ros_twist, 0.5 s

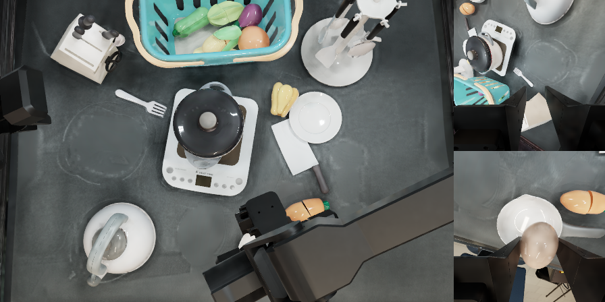R -204 -69 77, -14 -4 -99, 33 -94 -1, 40. L 11 270 183, 2 -42 -91, -17 89 -42, 25. Camera -110 9 706, 12 -1 -99, -6 -100 0

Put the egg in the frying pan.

right_twist: {linear: {x: -0.014, y: 0.009, z: -0.008}, angular: {x: -0.02, y: 0.01, z: -0.06}}
right_gripper: {position: 0.036}
left_twist: {linear: {x: 0.000, y: 0.000, z: 0.000}, angular: {x: 0.00, y: 0.00, z: 0.00}}
left_gripper: {position: 0.025}
